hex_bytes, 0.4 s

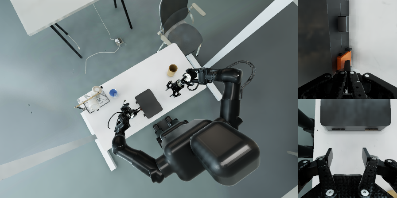R 167 986 198, -41 88 -26, -54 0 84, 59. L -98 1131 61, 38 88 30, -74 48 -47, 0. Camera 1180, -1 99 15, 100 1 0

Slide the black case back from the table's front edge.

800800800800800800527A0B8447197317A5825FFF
